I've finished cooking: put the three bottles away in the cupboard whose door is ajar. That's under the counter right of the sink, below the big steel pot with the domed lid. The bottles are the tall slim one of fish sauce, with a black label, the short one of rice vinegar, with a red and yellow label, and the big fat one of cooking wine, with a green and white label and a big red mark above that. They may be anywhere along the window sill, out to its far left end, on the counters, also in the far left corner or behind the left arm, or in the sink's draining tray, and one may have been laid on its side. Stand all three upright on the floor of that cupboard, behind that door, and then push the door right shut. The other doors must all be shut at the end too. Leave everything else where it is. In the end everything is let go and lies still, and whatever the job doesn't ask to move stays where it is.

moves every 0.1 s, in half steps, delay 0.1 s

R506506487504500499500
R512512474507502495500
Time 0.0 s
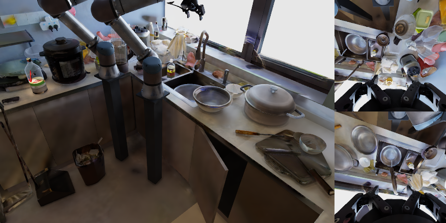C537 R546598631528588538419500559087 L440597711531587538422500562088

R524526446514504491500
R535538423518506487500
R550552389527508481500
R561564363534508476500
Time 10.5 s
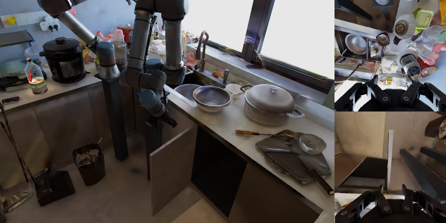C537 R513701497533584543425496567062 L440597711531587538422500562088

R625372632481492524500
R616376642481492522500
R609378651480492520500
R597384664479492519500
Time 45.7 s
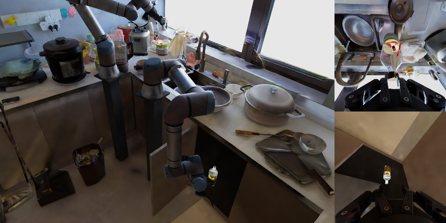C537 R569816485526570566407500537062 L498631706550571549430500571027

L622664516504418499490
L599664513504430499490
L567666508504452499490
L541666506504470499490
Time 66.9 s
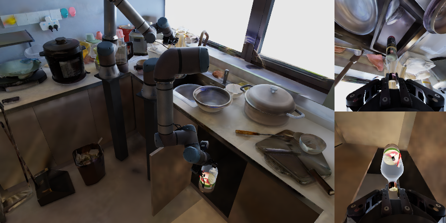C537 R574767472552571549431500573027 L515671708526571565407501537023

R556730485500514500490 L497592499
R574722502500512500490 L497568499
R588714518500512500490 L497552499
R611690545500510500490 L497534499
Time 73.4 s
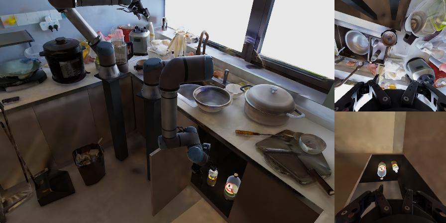C537 R569765484538579548435486575062 L452615712531588535420504560084

R433302594503490525500 L406358495511506502506
R443300597502490521500 L426388496509504501500
R452298598503488518500 L443412496507504502500
R467296598502486512500 L463442497
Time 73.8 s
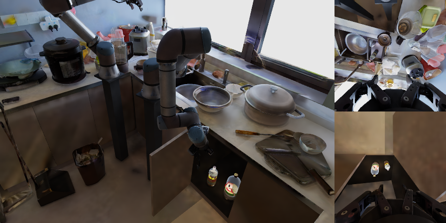C537 R562744493530581550434480573062 L443602711531587538421501562088

R480296598503484507500 L478464498
R493304612501484502500 L489480498
R503312625497482499500 L494488500
R507334647494484500500 L498494501
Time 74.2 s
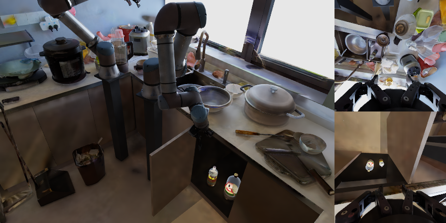C537 R560720505525582552430478568062 L440598711531587538422500562088

R508354668490484502500
R507378686485484506500
R505396699482486509500
R502412707478486510500
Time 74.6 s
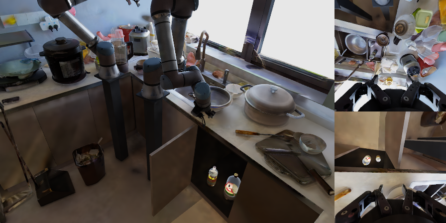C537 R562702525520585549426480564062 L440597711531587539422500563088

R500424712477486513500
R497436717475488514500 L502504499
R496444720473488514500 L500504500
R492450721473488514500
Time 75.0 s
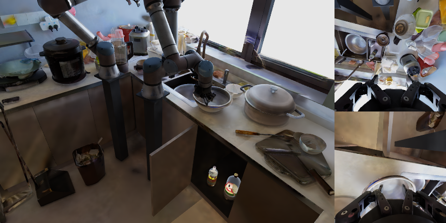C537 R562693551513590542423482562062 L440597711531587539422500562088

R490454720475490512500
R484456720476490511500
R477458721479490508500
R471458721483490506500
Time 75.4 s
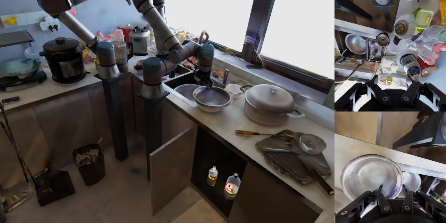C537 R562688577506594533422484560062 L440598711531587539422500562088

R465458721484490504500
R458458720490490502500
R451458720493492498500
R442458717498492494500
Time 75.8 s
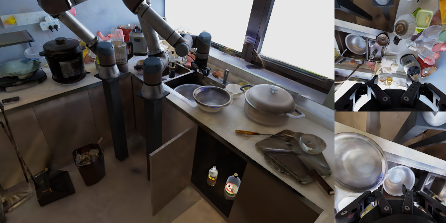C537 R557683603503596527419486558062 L440598711531587538422500563088

R435460716503492490500
R423462713508492488500
R416462712513492484500
R406464707518492480500
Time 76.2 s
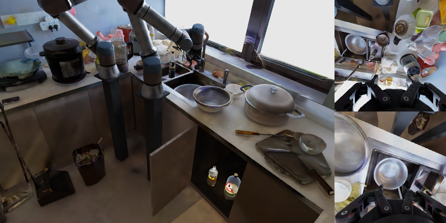C537 R549678632507595529417489554062 L440598711531587538422500562088

R396464705524492478500
R388466699529492474500
R380468696532492473500
R375468693536492471500
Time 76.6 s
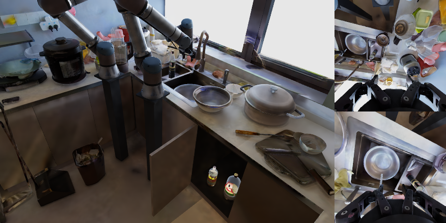C537 R538674654514591538414492551062 L440597711531587539422500562088

R371468690537494469500
R372468686538494471500
R374468681536494471500
R386472661533494475500
